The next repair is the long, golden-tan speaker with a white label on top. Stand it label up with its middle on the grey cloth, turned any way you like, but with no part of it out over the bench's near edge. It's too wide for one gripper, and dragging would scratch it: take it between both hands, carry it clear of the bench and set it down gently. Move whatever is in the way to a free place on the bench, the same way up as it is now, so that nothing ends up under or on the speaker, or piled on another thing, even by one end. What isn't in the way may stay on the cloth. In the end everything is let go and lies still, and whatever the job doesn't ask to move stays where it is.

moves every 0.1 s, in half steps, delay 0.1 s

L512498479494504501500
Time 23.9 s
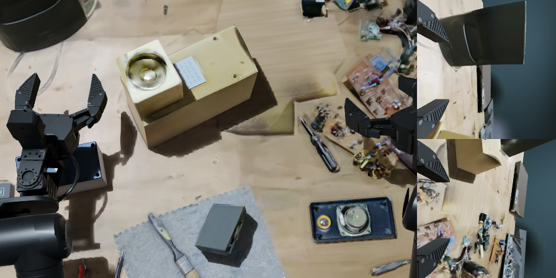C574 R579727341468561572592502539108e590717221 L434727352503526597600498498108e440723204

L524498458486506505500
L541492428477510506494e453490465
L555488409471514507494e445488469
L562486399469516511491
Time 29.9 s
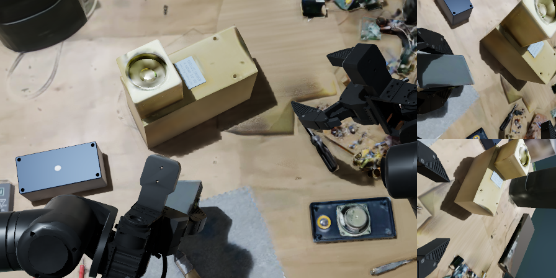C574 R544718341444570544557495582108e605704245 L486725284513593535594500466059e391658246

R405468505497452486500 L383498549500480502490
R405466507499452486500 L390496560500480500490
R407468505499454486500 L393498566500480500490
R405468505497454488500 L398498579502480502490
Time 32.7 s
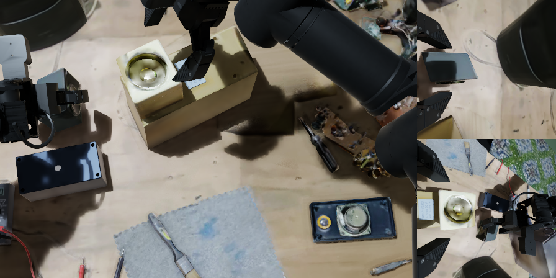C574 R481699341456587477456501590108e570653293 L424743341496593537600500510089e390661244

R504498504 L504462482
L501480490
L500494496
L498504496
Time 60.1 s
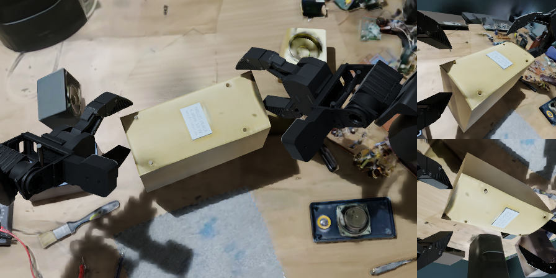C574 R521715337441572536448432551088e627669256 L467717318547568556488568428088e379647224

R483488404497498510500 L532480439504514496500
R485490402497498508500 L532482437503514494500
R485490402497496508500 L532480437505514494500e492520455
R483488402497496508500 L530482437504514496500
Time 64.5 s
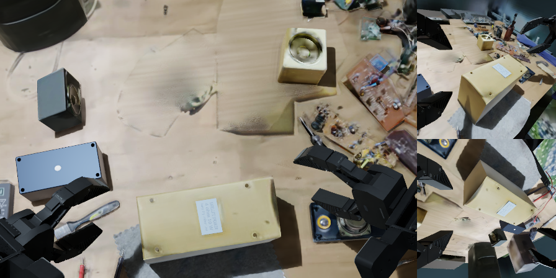C574 R542712295439570537456431557085e637617225 L459713281559566547476570433086e379655182

done
